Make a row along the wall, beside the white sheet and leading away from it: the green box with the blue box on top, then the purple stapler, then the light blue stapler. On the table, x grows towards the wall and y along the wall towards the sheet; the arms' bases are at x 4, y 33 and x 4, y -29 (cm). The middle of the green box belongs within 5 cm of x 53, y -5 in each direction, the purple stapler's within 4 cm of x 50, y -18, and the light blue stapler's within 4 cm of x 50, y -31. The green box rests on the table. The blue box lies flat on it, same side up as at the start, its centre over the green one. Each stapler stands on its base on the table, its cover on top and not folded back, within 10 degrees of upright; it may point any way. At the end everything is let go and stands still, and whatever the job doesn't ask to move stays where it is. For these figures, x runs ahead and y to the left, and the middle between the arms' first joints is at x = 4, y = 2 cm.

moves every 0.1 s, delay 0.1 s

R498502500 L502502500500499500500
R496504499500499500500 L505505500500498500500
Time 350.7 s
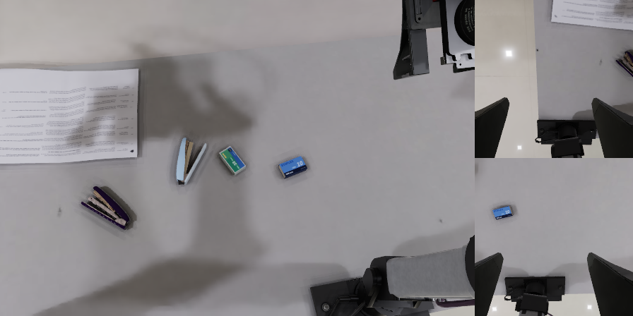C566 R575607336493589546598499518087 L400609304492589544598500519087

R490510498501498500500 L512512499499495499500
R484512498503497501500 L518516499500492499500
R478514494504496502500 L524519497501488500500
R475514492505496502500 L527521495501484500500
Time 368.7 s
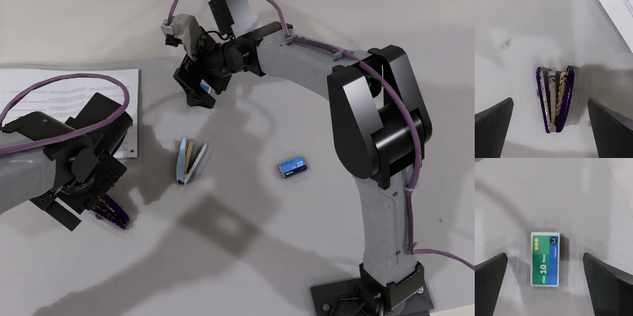C566 R494676369436575517531505595078 L452671305472594518556501583078

R503451503504499502500
R509445498506497503500
R517444490507493504500
R520438484509489506500
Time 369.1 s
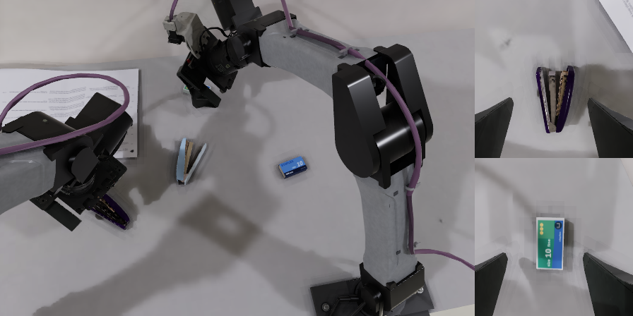C566 R498673367438578514531508595078 L452671305472594518556501583078

R518444481509488506500
R519457477508486506495
R522467472507485505495
R526471468507483505500
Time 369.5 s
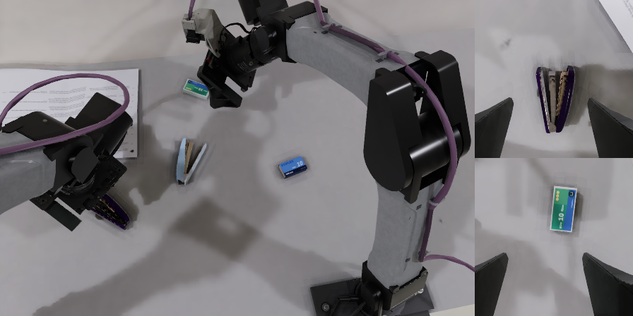C566 R509667358436577506519508598074 L452671305472594518556501583078

R515469480508487505500
R514468481509486506500
R517470476508485505500
R524473470508483505500
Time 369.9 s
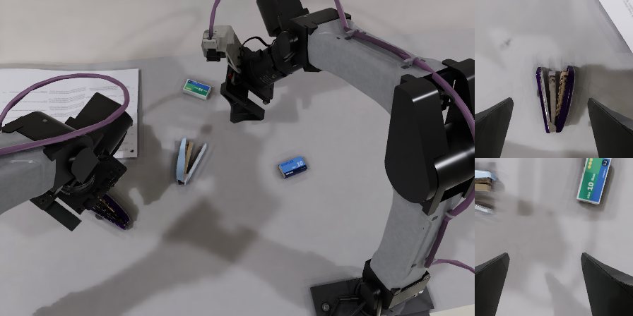C566 R517666350436577497507510599074 L452671305472594518556501583078

R515472482510487506500
R514472481510486506494
R518474476508485505494
R524476471508484505500
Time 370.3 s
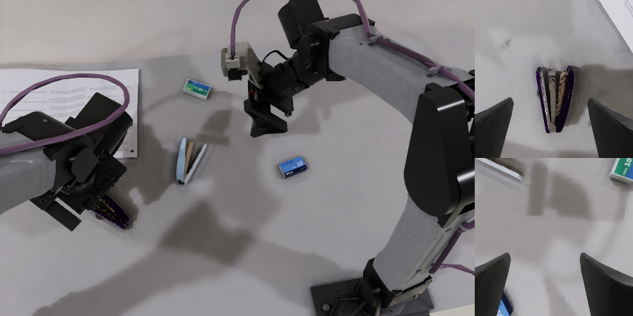C566 R524665342437577489496511599069 L452671305472594518556501583078

R525476473510483506500
R525477473510482506500
R523479475511482506500
R523483476511481506495
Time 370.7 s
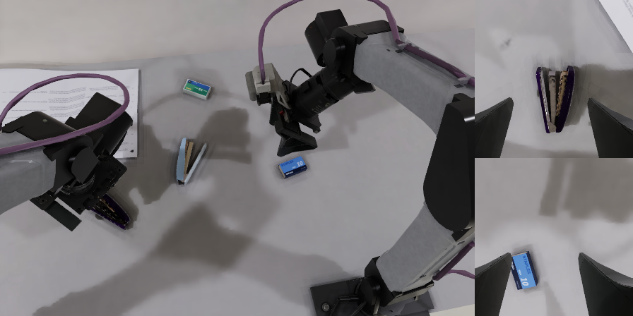C566 R535663332438576479482512598069 L452671305472594518556501583078

R522486477511482505495
R516487483511485505500
R512493489511487505500
R509498493510489504500
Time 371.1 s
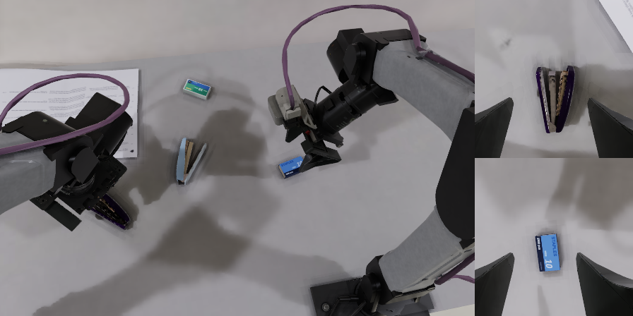C566 R542664325439574472467509594064 L452671305472594518556501583078

R508500494509491502500
R504500497508493501500
R502500501507496501500
R500500503506497501500
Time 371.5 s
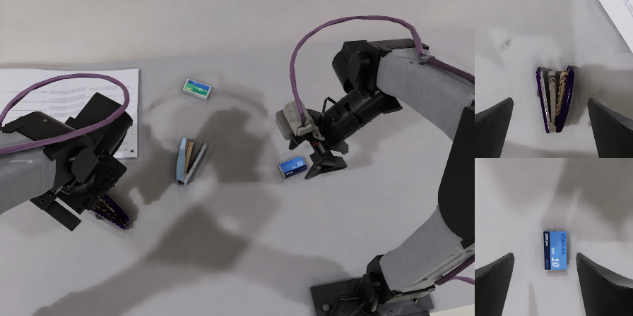C566 R544667323440574470462506592064 L452671305472594518556501583078

R500501503505498501500
R500502502504499500500
R499503502
R499503502
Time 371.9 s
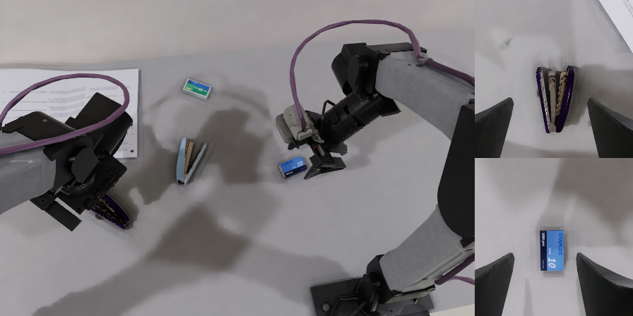C566 R544669324440574471461503592064 L452671305472594518556501583078

hold
hold
R499496500
R499496501
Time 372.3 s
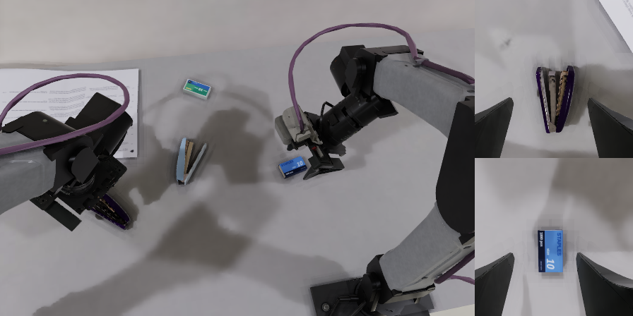C566 R544670325440575471461504592064 L452671305472594518556501583078

R499496501
R499495501
R500495500
R500495501
R500495501
R499495501
R499495500
R499495501
R500495501
R500495501
R500495501
R499495501
R499495500
R499495501
R500495501
R500495501
R500495501
R500495501
R499495501
R499495501
R500496501
R500496501
R500496501
R500499501
R500502501
R500509500
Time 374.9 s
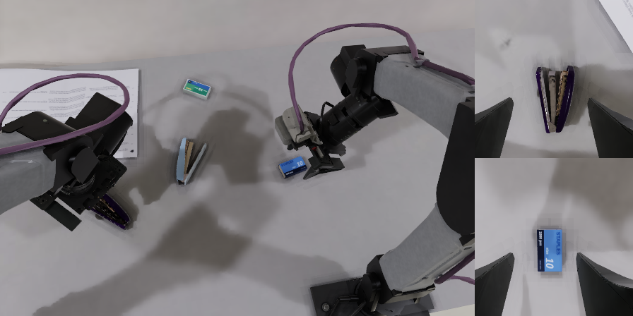C566 R544671325440575473461502592064 L452671305472594518556501583078

R500513500
R500511499
R500511498
R500512498
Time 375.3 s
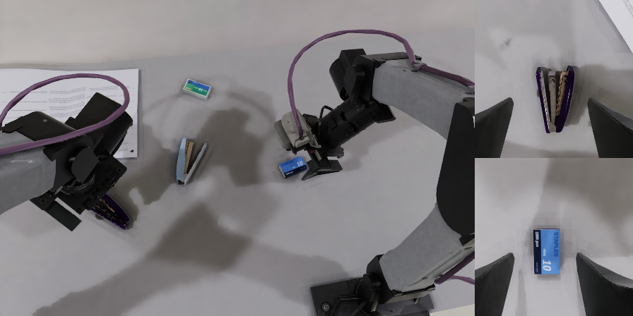C566 R544673325440575474461500592064 L452671305472594518556501583078

R500514498
R500514497497501500500
R501515497496501500500
R500514497496501500500
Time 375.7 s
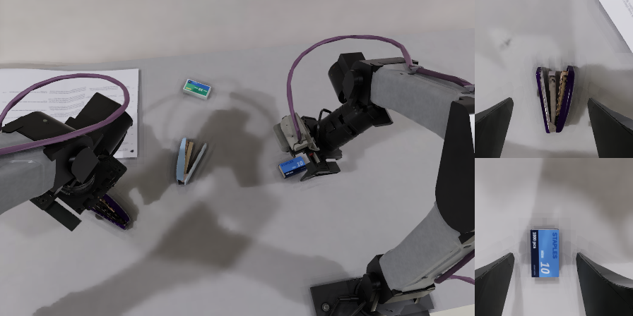C566 R544676326439576475461499592064 L452671305472594518556501583078

R500511497496500500500
R500507496496500500500
R500505497497500500500
R499504498
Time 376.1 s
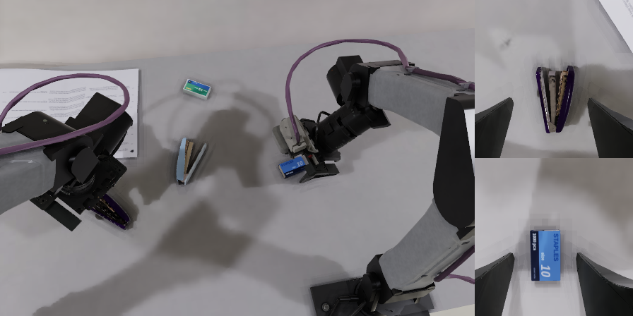C566 R544677325440575474461499592064 L452671305472594518556501583078

R499504498
R500504498
R500504498
R499504498
R499504498
R500504498
R500504498
R499504498
R499504498
R500504498
R500504498
R499504498
R499504498
R500504498
R500504498
R499504498
R499504498
R500504498
R500504498
R499504498
R499504498
R499504498
R500504498
R500504498
R500504498498500500460
R499504498498500500460
R499504498498500500460
R500504498497500500471
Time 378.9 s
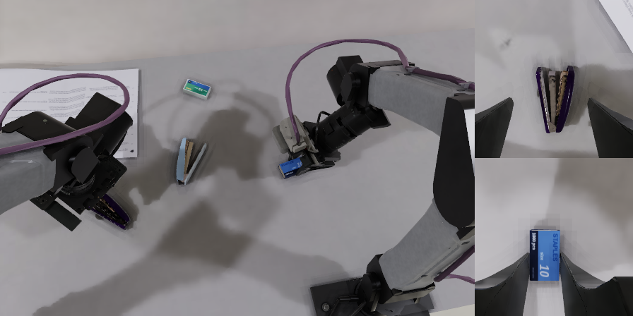C566 R544677325440575474461500592030 L452671305472594518556501583078

R500504498497501500472
R500504499498500500472
R499504498
R499504498
R500504498
R500504498
R500504498
R500504498
R500504498
R499504499
R500501499
R501498499
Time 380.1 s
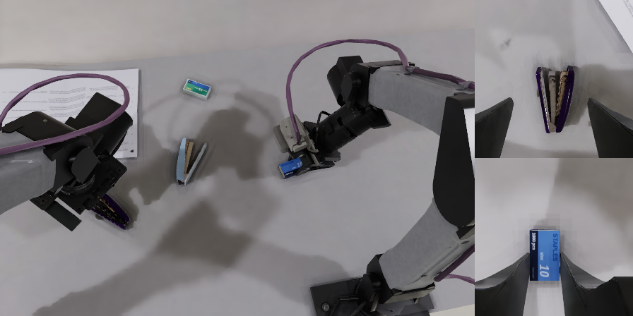C566 R544677325439575474461500592030 L452671305472594518556501583078

R500488500
R500479501
R496467511502501500490
R492458518505503501490
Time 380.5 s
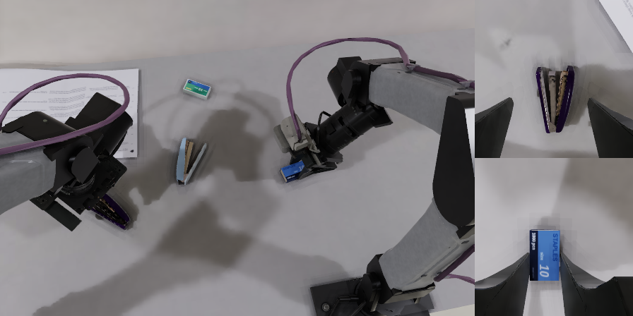C566 R544674323440574470461506592030 L452671305472594518556501583078

R484456525506506501490
R476456528506509501490
R469464530504513501490
R466471530502517501490
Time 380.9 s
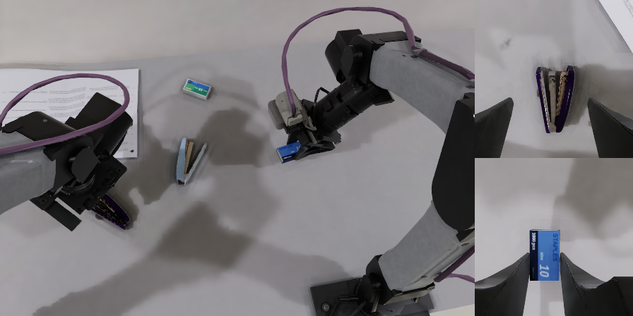C566 R539665331439576476467503594030 L452671305472594518556501583078

R471478524501516501490
R471481523499517502490
R469485526499519501490
R470486525498517501490
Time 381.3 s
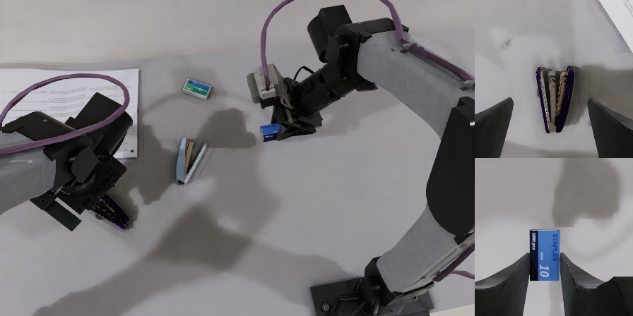C566 R529661340436576489481498598030 L452671305472594518556501583078

R470489524496518500490
R470491528497519500490
R470490528498519500490
R470490528498520500490
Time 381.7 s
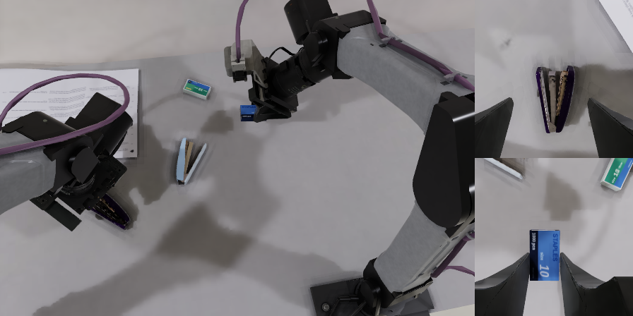C566 R519660350435576500499500600030 L452671305472594518556501583078

R469490530498521499490
R468490531499520499490
R468492532499521499490
R469494531500520500490
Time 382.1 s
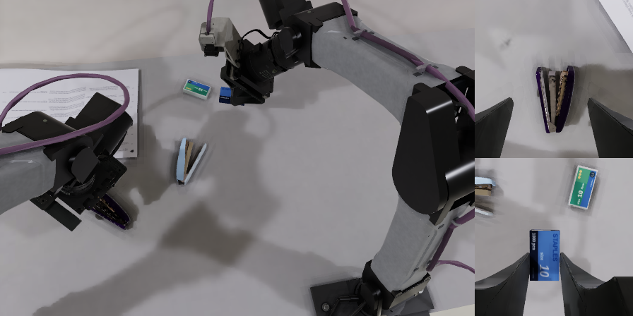C566 R510660357436577509515500599030 L452671305472594518556501583078

R475495527500517500490
R479498522500514500490
R482500521501512500490
R483500519502510501490
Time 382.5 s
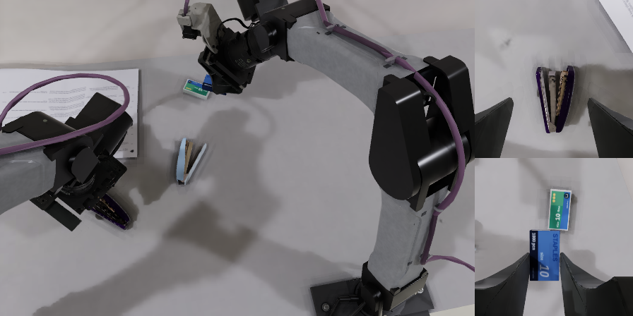C566 R502664365439578518530501596030 L452671305472594518556501583078

R486498515502507501490
R489497512502505501490
R490496511503503501490
R490496510503502501490
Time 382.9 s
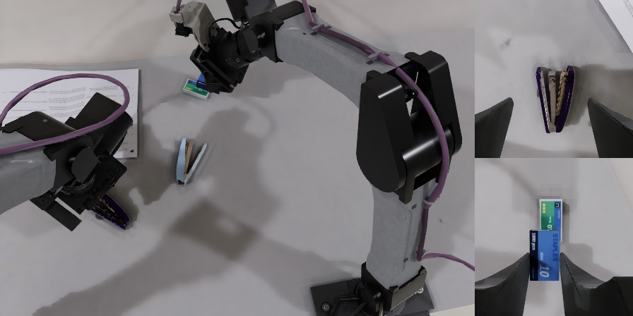C566 R501667366441578519534502594030 L452671305472594518556501583078

R490497510503501501490
R490496510504501502490
R490495509504501502490
R491496507503501502490
